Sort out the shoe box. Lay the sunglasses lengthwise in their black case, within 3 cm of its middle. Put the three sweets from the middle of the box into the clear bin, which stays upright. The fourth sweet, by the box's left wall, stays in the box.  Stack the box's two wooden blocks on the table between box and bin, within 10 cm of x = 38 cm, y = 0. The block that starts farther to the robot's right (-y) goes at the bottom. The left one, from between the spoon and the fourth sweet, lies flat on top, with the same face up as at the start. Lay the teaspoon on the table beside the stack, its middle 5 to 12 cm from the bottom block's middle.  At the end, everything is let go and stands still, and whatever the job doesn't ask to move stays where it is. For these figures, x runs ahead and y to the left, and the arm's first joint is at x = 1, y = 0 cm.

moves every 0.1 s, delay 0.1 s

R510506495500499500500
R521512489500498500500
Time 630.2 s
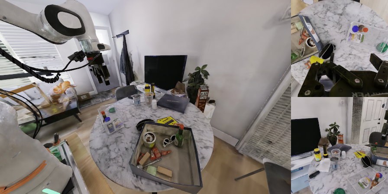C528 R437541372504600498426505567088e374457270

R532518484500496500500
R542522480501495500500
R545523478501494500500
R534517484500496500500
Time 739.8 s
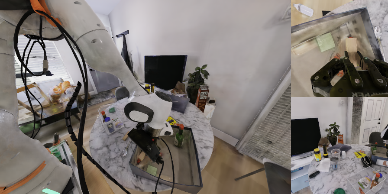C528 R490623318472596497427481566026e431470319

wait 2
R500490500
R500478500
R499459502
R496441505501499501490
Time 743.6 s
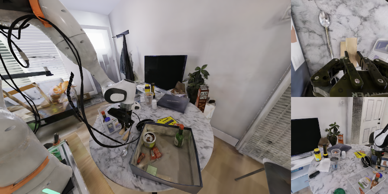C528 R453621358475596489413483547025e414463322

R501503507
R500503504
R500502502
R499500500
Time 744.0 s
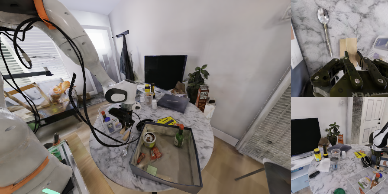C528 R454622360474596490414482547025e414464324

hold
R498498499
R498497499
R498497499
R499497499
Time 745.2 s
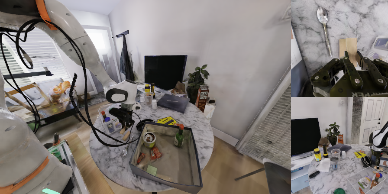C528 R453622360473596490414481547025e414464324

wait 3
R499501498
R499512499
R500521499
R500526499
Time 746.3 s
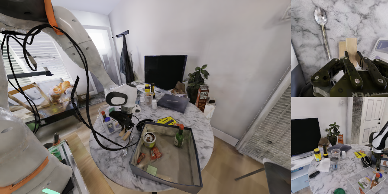C528 R452627359471595490414479547025e416467327

R509524505
R509522505
R508521505
R508521505
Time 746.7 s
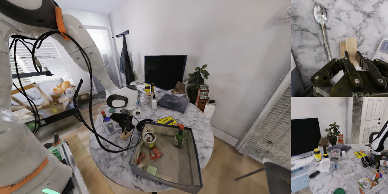C528 R452631359471595490414479547025e418469330

R508519504
R508516504
R508514504
R507512504
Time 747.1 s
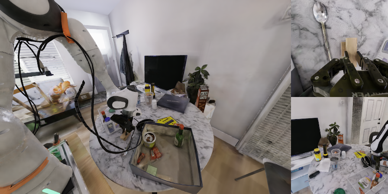C528 R452633359471595490414479547025e419471332

R507511504
R506510503
R504507502
R502504501
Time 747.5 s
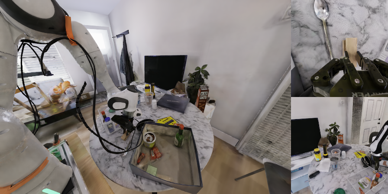C528 R453635360473596490414480547025e420472334

hold
hold
hold
hold
R500499499500499500514
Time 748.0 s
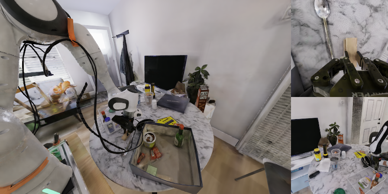C528 R454636360473596490414481547025e420473334

R500499499500499500514
R500488499500499500514
R500477499500500500507
R501457498501497499500
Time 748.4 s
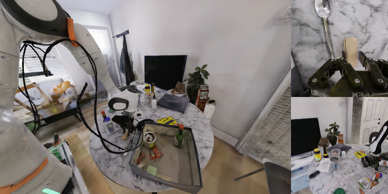C528 R454636360474596490413481546040e420472334

R501438496501495498500
R504425489501492497500
R504419482501490497500
R511425471501488497500
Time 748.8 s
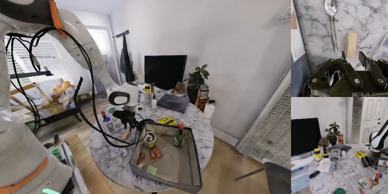C528 R459624361478597490410484539040e417467326

R518434463501487497500
R522452458501487497500
R524466458502487497500
R524477459501487498500
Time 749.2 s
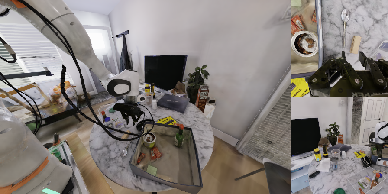C528 R468607355485598491405488527040e412459311

R525487460501487498500
R527492461501486498500
R528496463502486497500
R531501465502486496500
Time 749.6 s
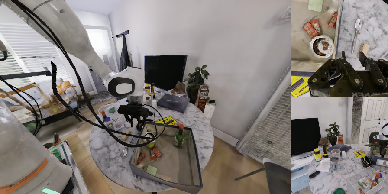C528 R478604345488599492402490515040e413457305

R533506465502486496500
R532511466502486496500
R532517467502486497500
R532522470502487497500
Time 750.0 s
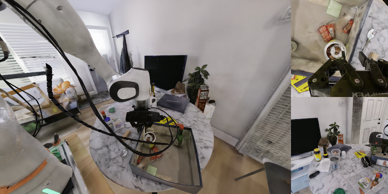C528 R489605335494600494400494501040e416458305

R532524473502487498500
R531529476502488498500
R527531481502489498500
R523530486501491499500
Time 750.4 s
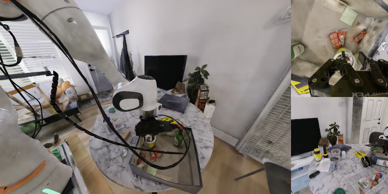C528 R498612327498600497401497488040e422461309

R518527490501492499500
R513523495501493499500
R510519498501495499500
R506515500501496500500
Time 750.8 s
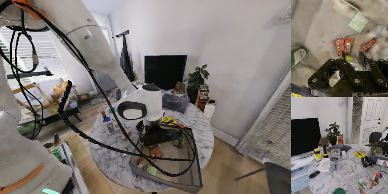C528 R502620323499600498402499481040e429466314

R505512501501497500500
R504510501501497500500
R504508501
R504508500502498499500
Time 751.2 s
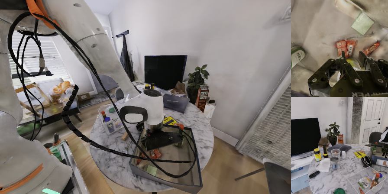C528 R503624322499600498403499478040e433469315

R504508500
R503505500
R502503501
R502500502
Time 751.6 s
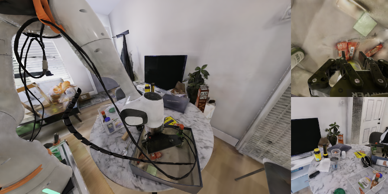C528 R504627322500600499403500477040e435471315

R501498503
R501498503
R501498502
R501498502
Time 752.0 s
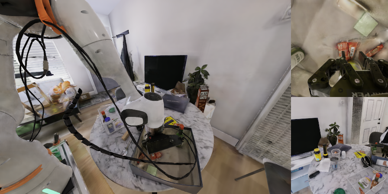C528 R504627322500600500403500476040e436471316

R500498501
hold
hold
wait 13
R498500499
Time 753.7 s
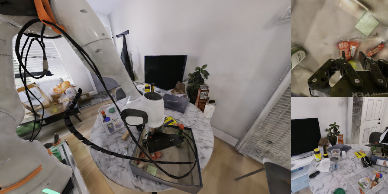C528 R505627323501600500403501476040e436471315

R498500499
R499510499500499501538
R501520500500500501538
R502528500499500501535
R504533498499500500526
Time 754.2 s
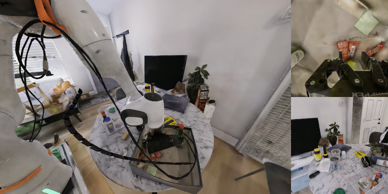C528 R504628323499600501403500476057e436471315

R507532498498500499516
R510530499498500498506
R511527499
R511522500
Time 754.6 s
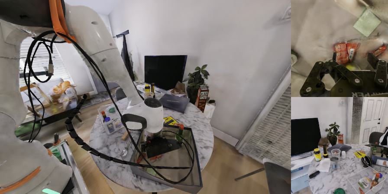C528 R502634322498600501403499477078e440475316

R511520500
R510519500
R510518500
R510518500
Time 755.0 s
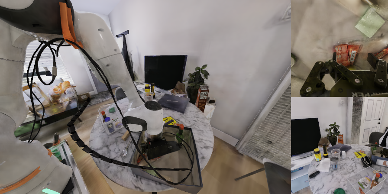C528 R503637323499600501403499477078e443477317

R510519499
R510517499
R509515499
R509512499
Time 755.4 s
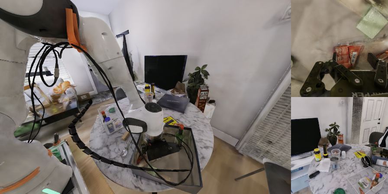C528 R503639323499600501403499477078e444478317

R509511500
R509510500
R509510500
R507510500
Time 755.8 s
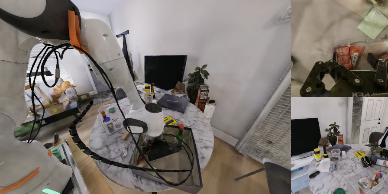C528 R504640323499600501403499477078e445479317

R505508499
R503505500
hold
hold
